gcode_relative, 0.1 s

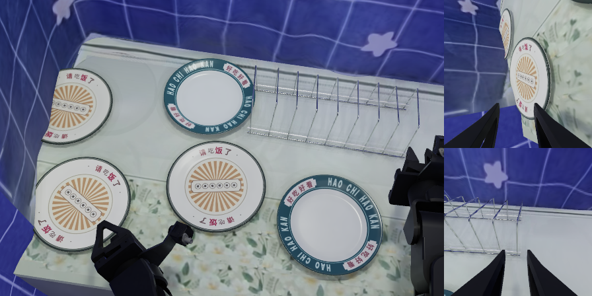R 519 -246 105, 93 -2 -38, 1 -100 6, 25. L 321 231 71, 68 63 -38, -17 -37 -91, 40. Camera 110 19 811, 47 7 -88, 15 -99 0

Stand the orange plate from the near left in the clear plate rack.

T1 G91 G1 X0.0 Y0.0 Z0.0 A0.0 B0.0 C0.0 S26.3
T2 G91 G1 X-1.8 Y-0.6 Z-1.1 A1.3 B0.4 C-0.2 S39.9
